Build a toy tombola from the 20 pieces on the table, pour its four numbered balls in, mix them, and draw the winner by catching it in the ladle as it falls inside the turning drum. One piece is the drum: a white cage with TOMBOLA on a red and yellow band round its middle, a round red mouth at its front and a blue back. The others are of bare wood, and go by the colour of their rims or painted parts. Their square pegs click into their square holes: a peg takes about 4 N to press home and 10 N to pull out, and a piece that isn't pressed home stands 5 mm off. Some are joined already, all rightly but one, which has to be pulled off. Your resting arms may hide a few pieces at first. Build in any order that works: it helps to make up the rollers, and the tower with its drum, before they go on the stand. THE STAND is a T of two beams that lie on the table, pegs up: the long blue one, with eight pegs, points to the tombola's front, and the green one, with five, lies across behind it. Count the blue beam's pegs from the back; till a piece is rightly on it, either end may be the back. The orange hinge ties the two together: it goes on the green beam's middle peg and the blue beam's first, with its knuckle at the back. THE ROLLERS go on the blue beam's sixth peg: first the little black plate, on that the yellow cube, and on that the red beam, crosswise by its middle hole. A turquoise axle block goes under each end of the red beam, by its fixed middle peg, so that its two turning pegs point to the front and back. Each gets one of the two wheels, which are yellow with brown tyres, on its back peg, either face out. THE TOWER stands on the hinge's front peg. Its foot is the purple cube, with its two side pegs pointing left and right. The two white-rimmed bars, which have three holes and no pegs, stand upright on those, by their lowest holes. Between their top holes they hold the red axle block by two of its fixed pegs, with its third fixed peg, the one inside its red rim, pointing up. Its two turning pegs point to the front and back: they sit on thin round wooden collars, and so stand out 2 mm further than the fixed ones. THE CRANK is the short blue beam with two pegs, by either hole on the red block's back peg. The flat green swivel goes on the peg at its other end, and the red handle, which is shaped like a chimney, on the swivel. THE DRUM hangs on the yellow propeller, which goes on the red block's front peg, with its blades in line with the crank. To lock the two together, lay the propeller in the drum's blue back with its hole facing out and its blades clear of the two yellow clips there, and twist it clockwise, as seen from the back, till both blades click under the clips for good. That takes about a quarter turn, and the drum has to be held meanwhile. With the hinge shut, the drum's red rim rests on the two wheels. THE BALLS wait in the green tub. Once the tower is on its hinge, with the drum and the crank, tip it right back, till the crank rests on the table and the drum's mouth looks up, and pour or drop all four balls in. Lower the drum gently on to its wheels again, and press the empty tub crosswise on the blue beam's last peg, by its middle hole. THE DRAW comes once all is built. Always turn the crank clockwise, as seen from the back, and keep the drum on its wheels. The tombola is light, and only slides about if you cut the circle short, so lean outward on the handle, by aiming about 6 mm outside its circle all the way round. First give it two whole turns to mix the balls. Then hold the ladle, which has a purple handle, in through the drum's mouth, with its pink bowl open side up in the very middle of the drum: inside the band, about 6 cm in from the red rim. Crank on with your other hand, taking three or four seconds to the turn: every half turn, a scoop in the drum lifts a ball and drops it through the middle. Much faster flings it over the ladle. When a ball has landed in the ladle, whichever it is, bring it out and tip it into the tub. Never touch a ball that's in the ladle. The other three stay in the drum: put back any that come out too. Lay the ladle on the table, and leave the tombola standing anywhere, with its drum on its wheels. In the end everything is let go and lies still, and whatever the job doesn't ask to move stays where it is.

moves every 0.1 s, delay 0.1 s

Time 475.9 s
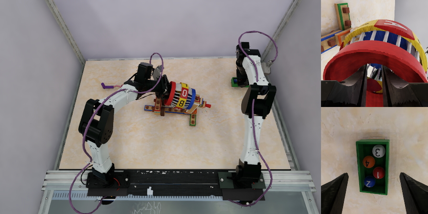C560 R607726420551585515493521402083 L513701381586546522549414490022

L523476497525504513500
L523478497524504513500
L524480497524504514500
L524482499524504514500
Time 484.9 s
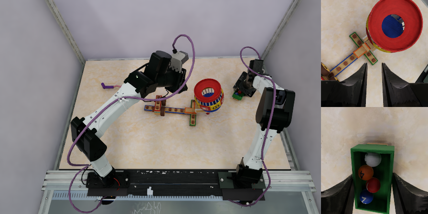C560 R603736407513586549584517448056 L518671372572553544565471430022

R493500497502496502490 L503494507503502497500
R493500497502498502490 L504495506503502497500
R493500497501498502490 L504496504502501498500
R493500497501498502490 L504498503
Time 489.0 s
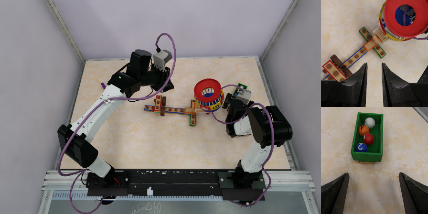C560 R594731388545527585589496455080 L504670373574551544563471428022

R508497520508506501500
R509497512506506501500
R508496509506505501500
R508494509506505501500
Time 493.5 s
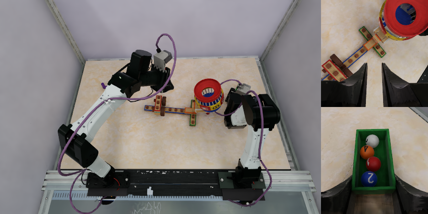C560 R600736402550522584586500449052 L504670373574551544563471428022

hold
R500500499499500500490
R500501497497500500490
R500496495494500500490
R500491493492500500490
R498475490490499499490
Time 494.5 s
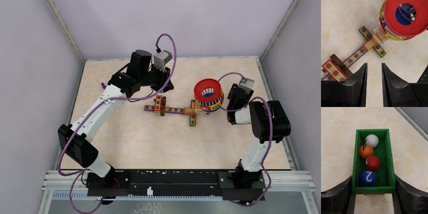C560 R600723400549526583586497450052 L504670373574551544563471428022

R488442490493498500490
R485445487493497500490
R484445484493497500490
R480444481494496499490
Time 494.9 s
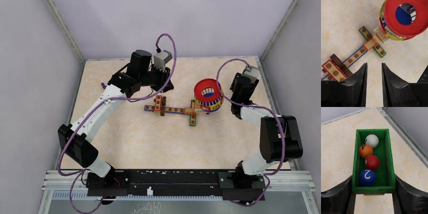C560 R597702400547525585588497452052 L504670373574551544563471428022

R477444479495496499490
R473445476496496499490
R472447474496496499490
R470450471496496499490
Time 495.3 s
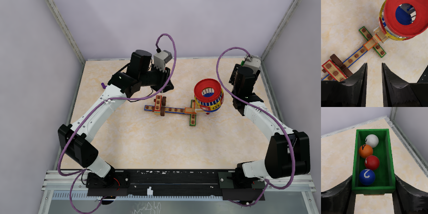C560 R588684397541525588591497459052 L504670373574551544563471428022

R469451470496495499490
R467453467497495499490
R466455466497495500490
R465457465498495500490
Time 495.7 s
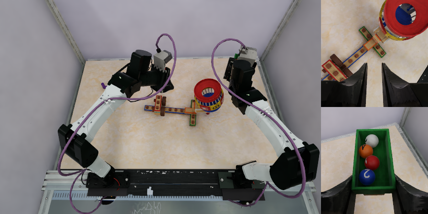C560 R576667392532524592595496468052 L504670373574551544563471428022

R466458465498495500490
R466460465498495500490
R465461464499495500490
R462464465500495501490
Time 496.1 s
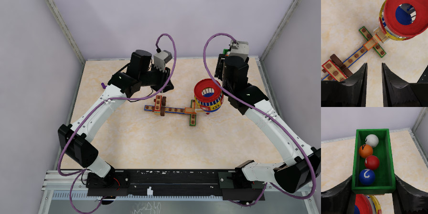C560 R560653385521523595598497479052 L504670373574551544563471428022

R459469466501494502490
R457486470502494503490
R455501475502493504490
R464526482502495504490
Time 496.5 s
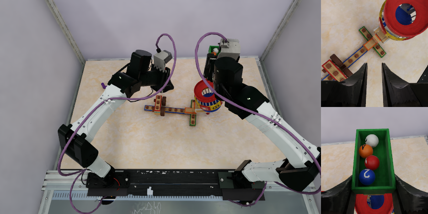C560 R544642376507519598600502492052 L504670373574551544563471428022

R473542490503497505490
R485557493502500504490
R492554492503501505490
R497541491503501505490
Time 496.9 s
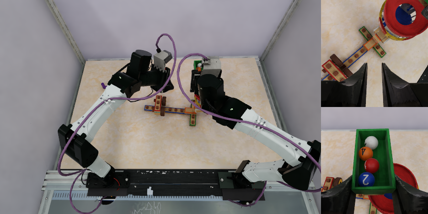C560 R533660373501522598600499500052 L504670373574551544563471428022

R500532491503502505490
R504519492502502504490
R506512493501503502490
R507502493501503503490
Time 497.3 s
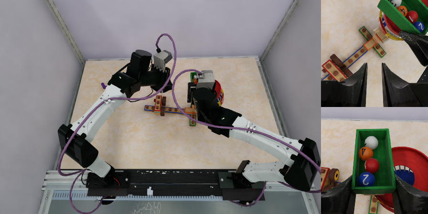C560 R532674372499523597600497501052 L504670373574551544563471428022

R507497494502503503490
R507497494502503503490
R507497494501503502490
R507497494501503502490
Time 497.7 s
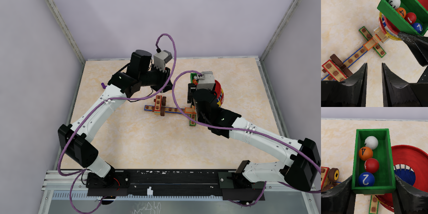C560 R532675371499523597600498501052 L504670373574551544563471428022

R507497494501503502490
R507498495
R505500496
R503502498
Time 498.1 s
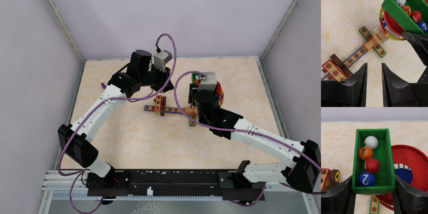C560 R533673370501521598600501499052 L504670373574551544563471428022

R500504499
R500505500
R500504500
R499504500
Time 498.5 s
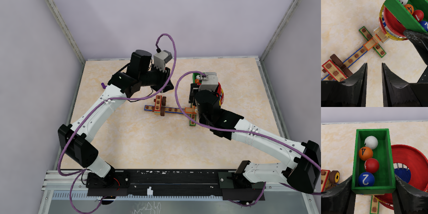C560 R534673370502521598600501498052 L504670373574551544563471428022

R499503500
R499502500
R499502500
hold
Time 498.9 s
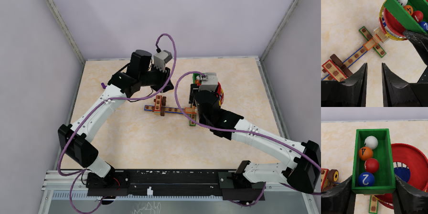C560 R534673370502522598600500498052 L504670373574551544563471428022

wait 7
R496500501500500509490
R493500502501501518490
R491499503501503530490
R490496504502505539490
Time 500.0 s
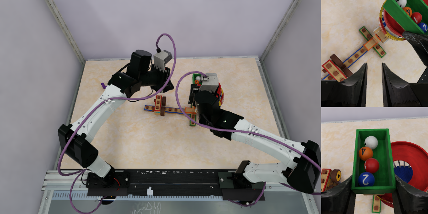C560 R533675370501522597600506497052 L504670373574551544563471428022

R489490506504506547490
R490486507505507553490
R493481507507508554490
R496477506508508555490
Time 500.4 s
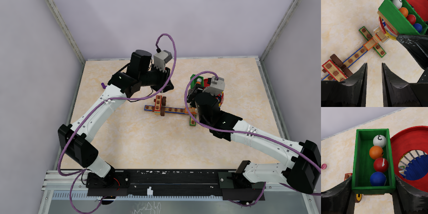C560 R530677370499522598591541491052 L504670373574551544563471428022

R499478506509507551490
R501478505509507548490
R502478505509506543490
R503478504509505539490
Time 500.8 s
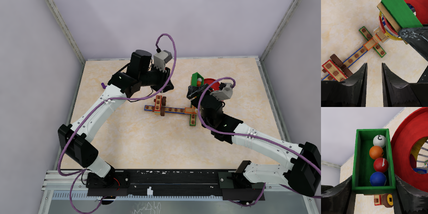C560 R529676372499517599565575488052 L504670373574551544563471428022

R505478504509505535490
R506478503509505533490
R507476502509505530490
R508477502509505528490
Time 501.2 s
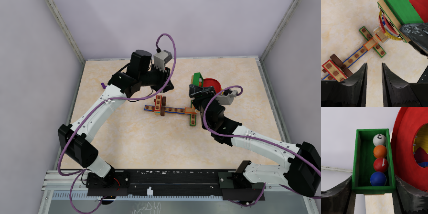C560 R529675372500513599541590488052 L504670373574551544563471428022

R509477502509505525490
R510478502508505523490
R510479502507505522490
R511479502507505522490
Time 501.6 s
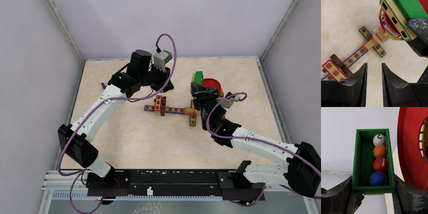C560 R529673372501508600522597492052 L504670373574551544563471428022

R511480501507505522490
R511479501508505522490
R510480501508505521490
R510481501507505519490
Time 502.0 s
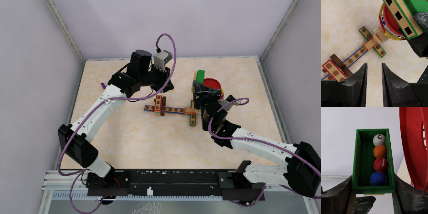C560 R531670373503504600505600496052 L504670373574551544563471428022

R509481501507504519490
R508483501507504518490
R508484501507504518490
R508485501507504518490
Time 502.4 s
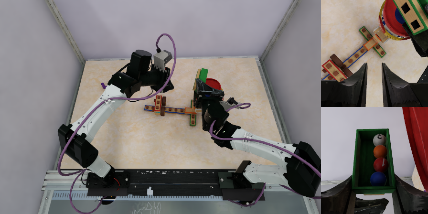C560 R532667373506500600490600500052 L504670373574551544563471428022

R507486501507504517490
R507487500507503517490
R505489500506503515490
R504491500505502513490
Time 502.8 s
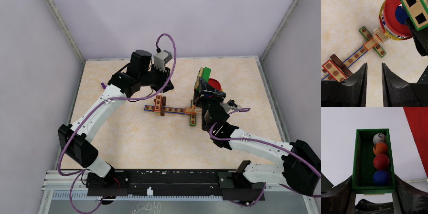C560 R534666373510497599478597505052 L504670373574551544563471428022

R501493500503501508490
R500497500502500504490
R499498500
hold
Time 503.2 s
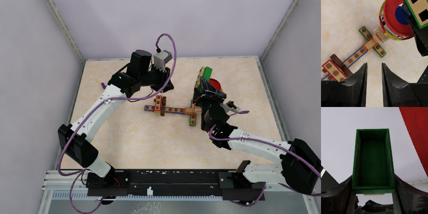C560 R534665373512495599471595508052 L504670373574551544563471428022

hold
hold
R500498500
hold
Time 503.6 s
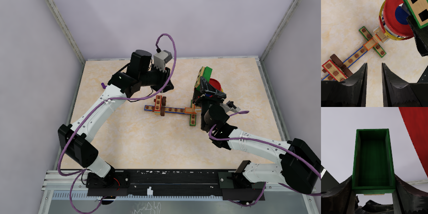C560 R534665373512495599471595508052 L504670373574551544563471428022

hold
hold
hold
hold
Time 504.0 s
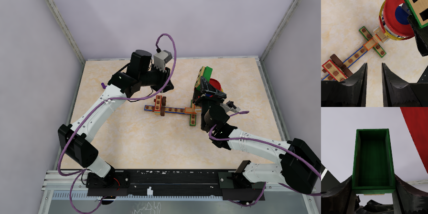C560 R534664373512494599470595509052 L504670373574551544563471428022

hold
R501501499499501498490 L500501499
R501502498498501497490
R505494492497504496490
R507486486497506495490
R508477466499506495490
R511468449501507495490
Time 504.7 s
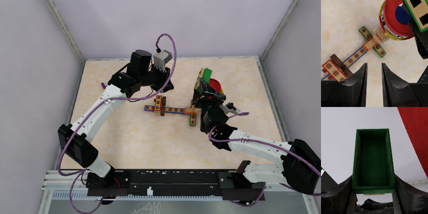C560 R534665370513496599472596507052 L504670373574551544563471428022

R500479441501499486490
R492500441499493475490 L500501500
R483524453498487462490 L503501501500499500500
R475534462499482454490 L507501502500498500500
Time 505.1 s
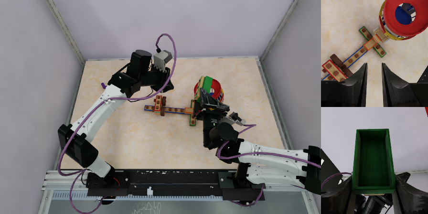C560 R530659352505493600480598508052 L504670373574551544563471428022

R475535469502480451490 L520501504501497500500
R473538471504477449490 L533502506500497500500
R472542470505475448490 L553503506500497499500
R472546469507473448490 L566501506501497498500
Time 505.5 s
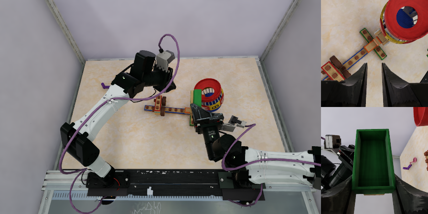C560 R524667342485494599517598508052 L508672375572552546565472430022

R473548469509472449490 L571500502502498497500
R476549469510471450490 L572500498502498496500
R478548470512470452490 L558502498502499496500
R479547471513469453490 L544505499502500497500
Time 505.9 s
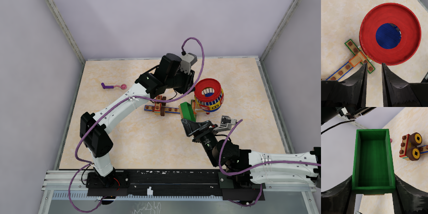C560 R518679334460500592553582523052 L530675373573552545564471429022

R481547473514467455490 L526504501
R481547474515465456490 L516501502501500498500
R483546476516463458490 L510495502
R485546478516461460490 L508494501
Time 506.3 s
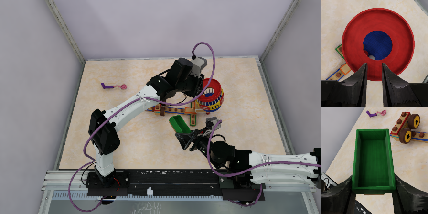C560 R512692327438512577570553548052 L537679372573552544564471428022

R486546479517458463490 L508493501
R487545480516455466490 L508493500
R489539482516451472490 L508494500
R489533483516447478490 L507494500
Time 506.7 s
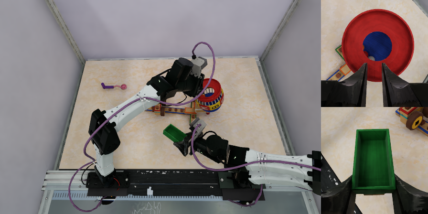C560 R509707325421532552559519579052 L537678373573552544564471428022

R492522488516444488490 L506495500
R493511491517441498490 L504497500
R497493503520444511490 L503499499
R497476513523447524490 L502500499
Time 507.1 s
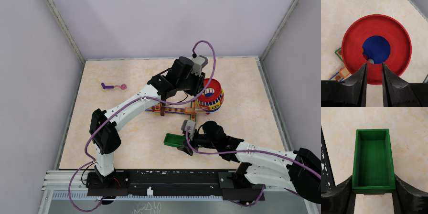C560 R512720326413545522529509595052 L538677373574550545563471428022

R494473526525458530490
R491479534527467532490
R481498525520481523490
R474512517513492515490
